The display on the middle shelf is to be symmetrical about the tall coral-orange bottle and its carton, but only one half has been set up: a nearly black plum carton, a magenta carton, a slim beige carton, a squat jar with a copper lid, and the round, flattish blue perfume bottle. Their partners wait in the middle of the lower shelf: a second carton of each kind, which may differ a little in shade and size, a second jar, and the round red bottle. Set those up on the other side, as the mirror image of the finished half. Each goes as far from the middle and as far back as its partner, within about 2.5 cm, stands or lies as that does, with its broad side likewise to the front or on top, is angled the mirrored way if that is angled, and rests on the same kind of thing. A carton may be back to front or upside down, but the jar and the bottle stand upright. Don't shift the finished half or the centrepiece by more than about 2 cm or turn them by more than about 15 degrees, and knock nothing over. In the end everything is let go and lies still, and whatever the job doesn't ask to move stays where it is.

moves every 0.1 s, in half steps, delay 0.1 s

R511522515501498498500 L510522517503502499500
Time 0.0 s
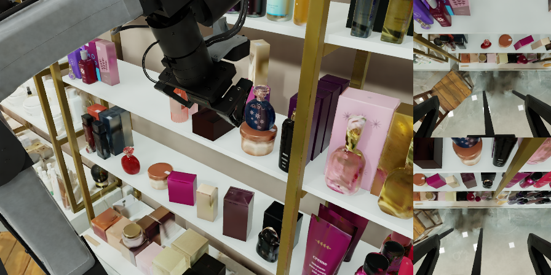C533 R504573380528589537578501438098 L391570470531588536578498437098

R522544531503494499500 L519542534503504497500
R530566542503492497500 L527560545506504496500
R535568553507490494500 L530556553510506491500
R528548548507490492500 L527534545513506490500
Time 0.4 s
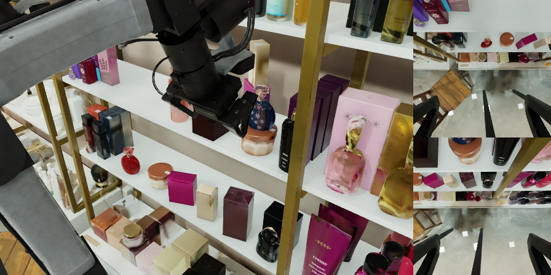C533 R507583383527589536579501438098 L393581474531589535577498437098

R529546551510490491500 L529532546515506489500
R530550553513488490500 L532538550515506489500
R521542543509490493500 L525532538511506489500
R521546545511488494500 L525534538513506490500
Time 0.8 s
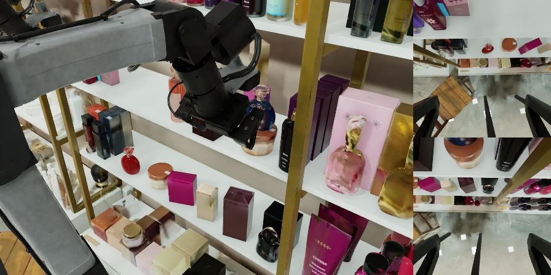C533 R511592388528588539580500440098 L396589479534586538577498436098

R522548548514488493500 L528538544513508488500
R519564549514488493500 L528556544513508488500
R516570550514486493500 L528560544514508486500
R516566552517486490500 L529556544517508485500
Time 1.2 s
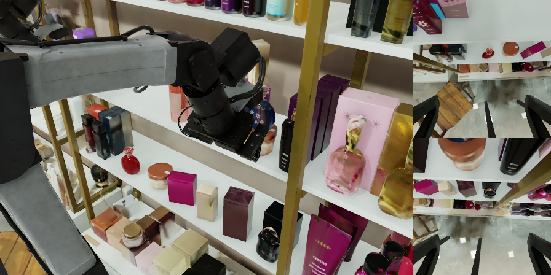C533 R514601392529586542581501442098 L398597483537584540576498434098

R518560552518486488500 L529552544518508483500
R516556550519488486500 L528548544519506484500
R516554550520488487500 L527548541519506484500
R512552546520488489500 L525546538519506484500
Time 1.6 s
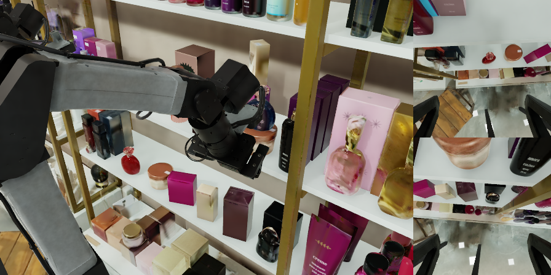C533 R515613396530583547583501445098 L400609487541581543574498433098

R511550543520488489500 L524544536519508484500
R509548542520488487500 L522542535519508484500
R505548541520488487500 L521540532519508484500
R503546540520488489500 L520538530519506484500
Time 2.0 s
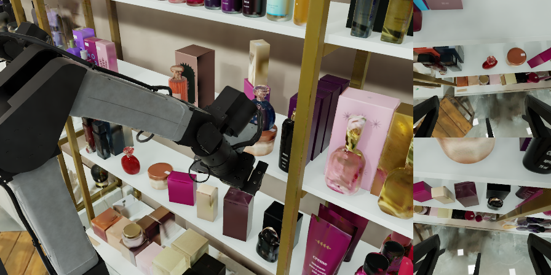C533 R516625400532579553585501447098 L402620491546576546573497432098

R503542540520488487500 L520538525519506484500
R504540538520488487500 L518536525519506484500
R501538535520488487500 L517534522519506484500
R501536535520488489500 L517530522519506484500
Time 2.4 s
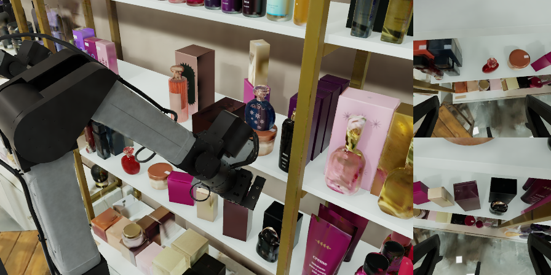C533 R517634402533575557586501449098 L403629492549572549572497431098

R499534534520488489500 L516528519519508484500
R497532533518488488500 L514528519519508484500
R496532531518490488500 L513528516519506486500
R494530530518490488500 L512526513519506486500
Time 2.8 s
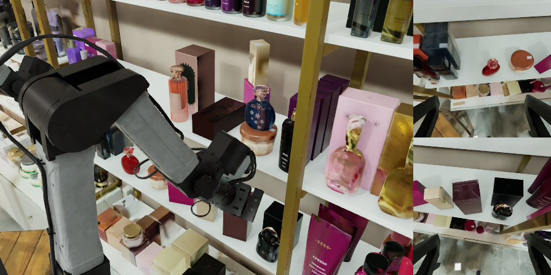C533 R517643405534571562587501451098 L404639492554567552571497430098

R494530530520490487500 L513522512519508486500
R494528530520490489500 L511522511519508486500
R494526532520490489500 L510522508519508486500
R495522533522490489500 L507520503519508486500
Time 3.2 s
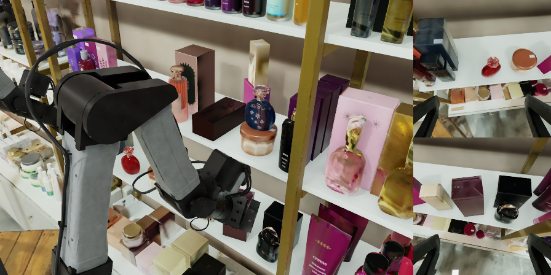C533 R516651407535566566588500453098 L404646492557563553570497429098

R495524533522490487500 L508520501519508486500
R495526533522490489500 L507510503518506488500
R493526534522490489500 L507502505517506490500
R494524541522490489500 L507496505515506489500
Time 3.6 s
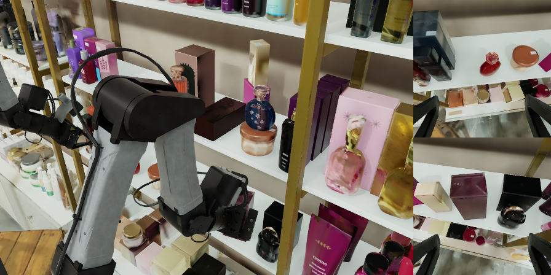C533 R516658409535562570589500455098 L404652491559559554569497428098

R495524543524490488500 L505500504513506490500
R499522549524490488500 L503506499509506493500
R505514552525490486500 L502506494509506495500
R506504548524492488500 L504502495509506495500
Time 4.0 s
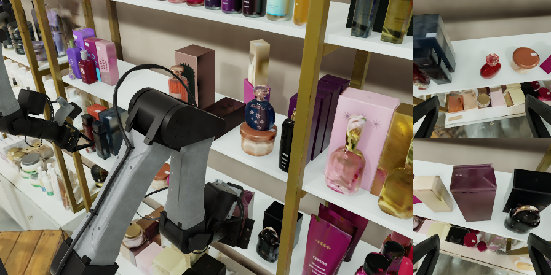C533 R515668413535556575591500458098 L404653490562555556569498427098

R502498542522492489500 L503502497509506495500
R498498536518492492500 L503502497506506496500
R496500531516492493500 L502500496506506496500
R495502528512494496500 L502500496505504498500
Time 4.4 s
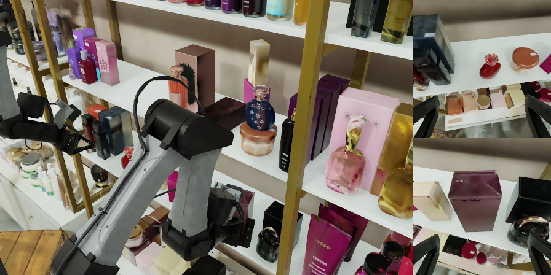C533 R516670418536549579591498460098 L404654490563553557568498427098

R495504524512494498500 L502502496503504497500
R493506523510494497500 L502504496
R494508521510494497500 L502506496
R491506518507494499500 L502504494
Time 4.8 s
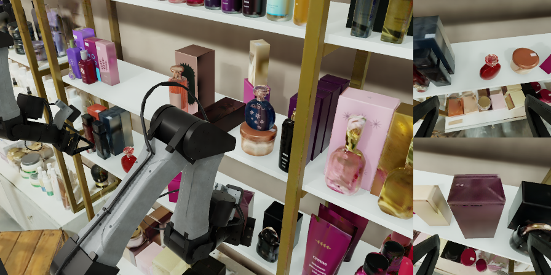C533 R517671420536546581592498460098 L404655490563552557568499427098

R490502513506494500500 L502504494
R491498511506494500500 L502502496
R490498509506496500500 L502502496
R491500507504496502500 L502502496
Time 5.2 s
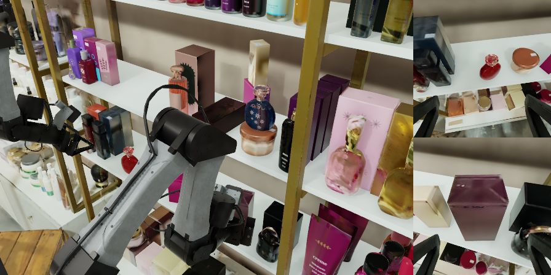C533 R517671421536545582592498461098 L404655490563552558568499427098

R489502506504496502500 L502502496
R491500505 L502502496
R494500504
R497500503
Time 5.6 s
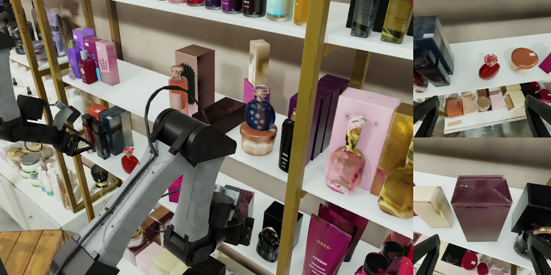C533 R516672422535544583592499462098 L404655490564552557567498426098

hold
hold
hold
hold
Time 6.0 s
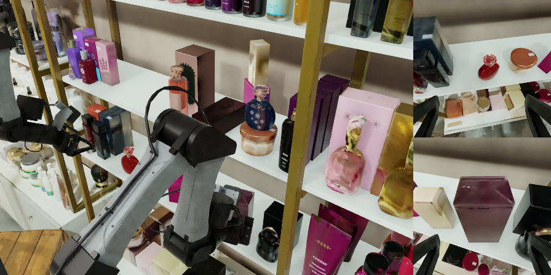C533 R516671422534544583593499462098 L404655490565551557566499425098

hold
R510500519
R516500535
R518504542
R512510524494502504500
R510518513491506505500
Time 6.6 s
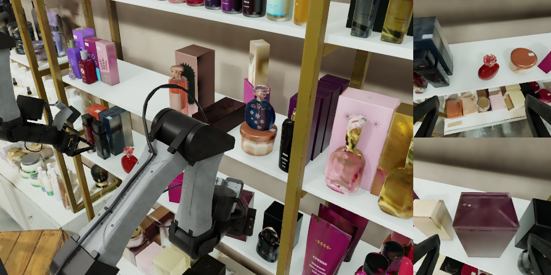C533 R518669429533540586594498465098 L404655490565551557566499425098

R510520506491506505500
R513514512494506504500
R513514510494506504500
R512516507494506504500
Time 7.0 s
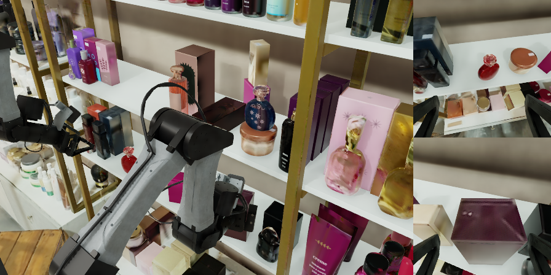C533 R519669432533541585594499465098 L404655490565551557566499425098

R510516506492506503500
R510516508492506503500
R509514506493506501500
R508512501495506502500
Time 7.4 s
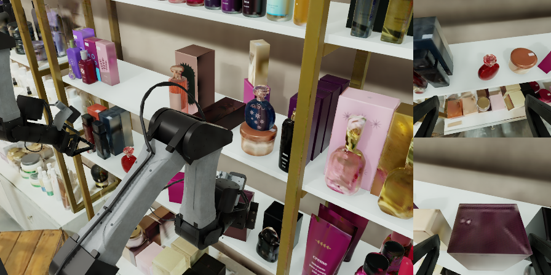C533 R520670434533541585593499464098 L404655490565551557566499425098

R507514494495506502500
R507514492495506502500
R507512492495504502500
R507510492495504502500
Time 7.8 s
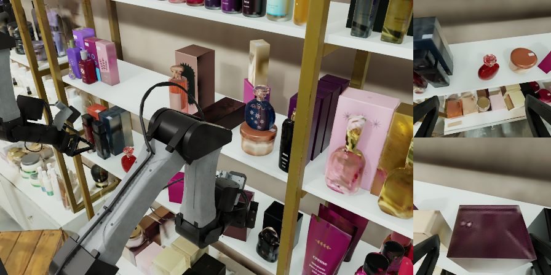C533 R520671435533542585593500464098 L404655490565551557566499425098

R507508494496504500500
R507504494
R506502496
R505500498
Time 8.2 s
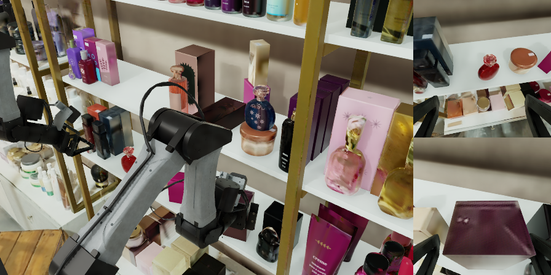C533 R520672434534544583593499463098 L404655490565551557566499425098

hold
hold
R500498500500500500495
R499498502500500500495
R500498500500500500495
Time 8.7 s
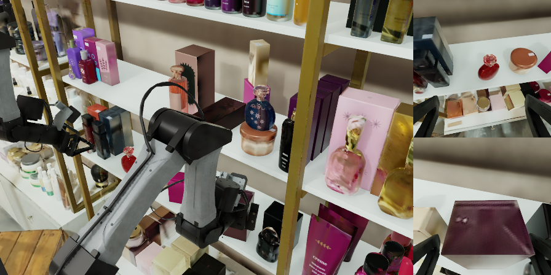C533 R520672434534544583593499463096 L404655490565551557566499425098

R500498500500500500495
R500498500500500500495
R499498502500500500495
R500498500500500500495
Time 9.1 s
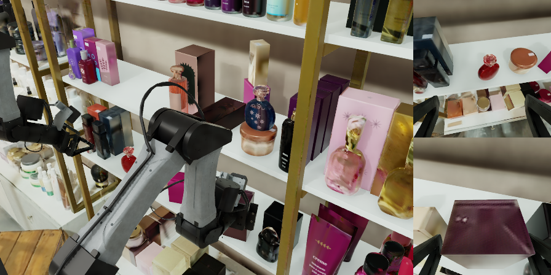C533 R520672434534544583593499463092 L404655490565551557566499425098

R502498501500500500495
R502496501500500500495
R499496502501500498495
R501496503501500498495
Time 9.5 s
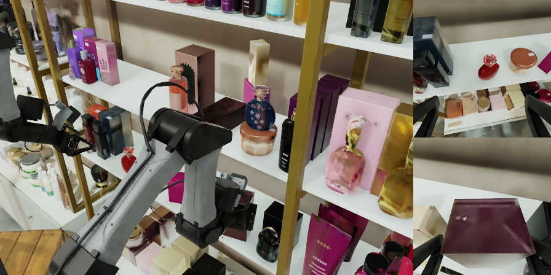C533 R520672434534545583593500462088 L404655490565551557566499425098

R502494501503500499495
R502496501503500499495
R501494503503500499495
R501496503503500499495
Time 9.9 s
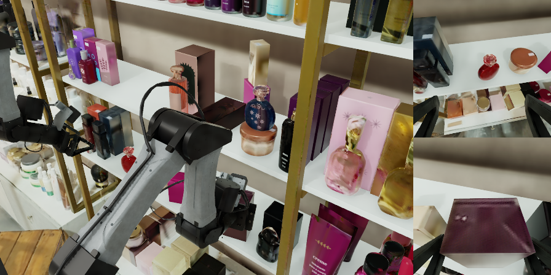C533 R520672434534545583593500462084 L404655490565551557566499425098

R502496501501500498495
R502496501501500498495
R500496500501500498495
R500496500500500500495
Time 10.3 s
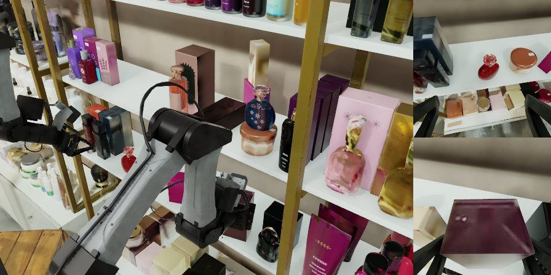C533 R520672434534544583593499462080 L404655489565551557567499425098

R500498500500500500495
R500500500500500500495
R500498500500500500495
R500498500500500500495
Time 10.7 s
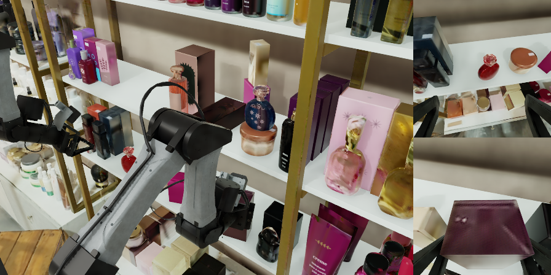C533 R520672434534544583593499462075 L404655489565551557567499425098

R500500500500500500495
R500500500500500500495
R500500500500500500495
R497498501500498500495
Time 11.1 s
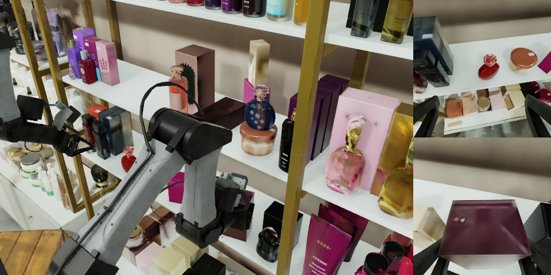C533 R521672434535544583592499461071 L404655490564551557567499425098

R497500501500498500495
R497500501500498500495
R497500501500498500495
R497500501500498500495
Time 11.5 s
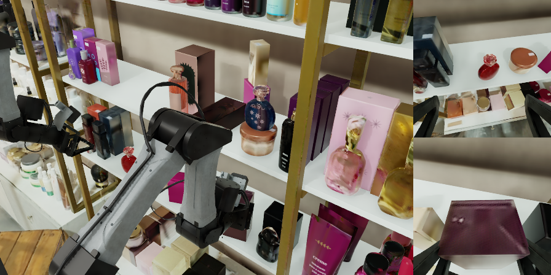C533 R521672434535544583592499461069 L404655489564551557567499425098

R500478506505498498508
R503458510509498493500
R495438502513498490500
R491418496518500488500
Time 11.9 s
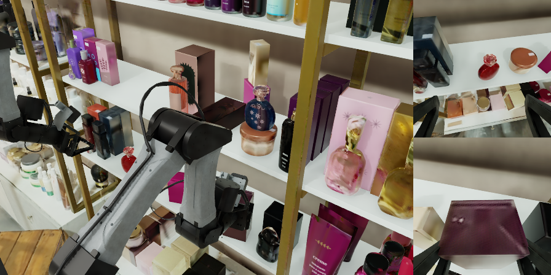C533 R520672433535545582592499461069 L404655489564551557567499425098

R476408484519502486500
R469398481521504485500
R463396479522506483500
R448382483526510483500
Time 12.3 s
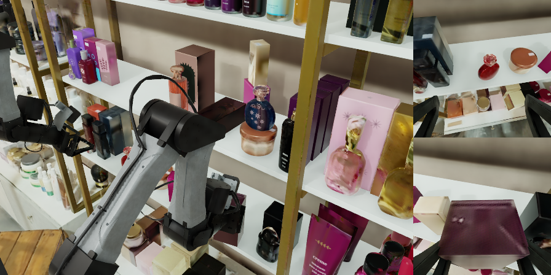C533 R513668426534547581592499461069 L404655490564551557567499425098

R437368485528512483500
R428348503533514483500
R430336523537514483500
R434332540542516482500
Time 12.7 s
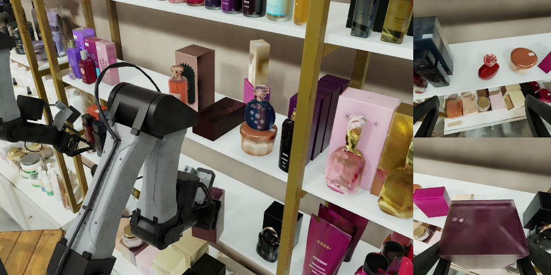C533 R498656421535545582592498461069 L404655490564551557567499425098

R433340542542518487500
R432358535539518490500
R428374529535520495500
R426382522532522496500
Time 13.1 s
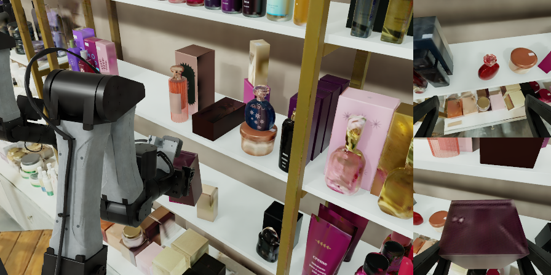C533 R479633430537527589593498463069 L404655489564551557567499425098

R425384521531522498500
R429378521532522496500
R431372526534524496500
R435362532536526497500
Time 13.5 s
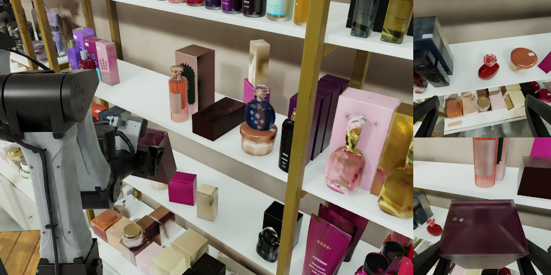C533 R462620433538518591593498462069 L404655489564551557567499425098

R434358534538526498500
R441356539538526496500
R446354543536526495500
R461356560537526493500
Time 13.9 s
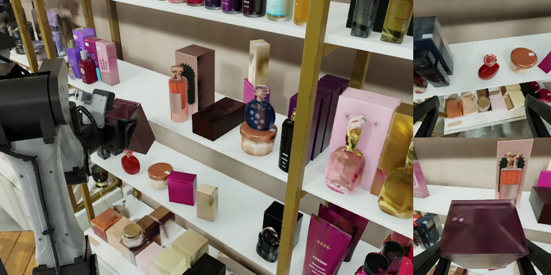C533 R447602441542504591591501458069 L404655489564551557567499425098

R472364575535526493500
R495398582529524492500
R512422578525522493500
R522432574526518493500
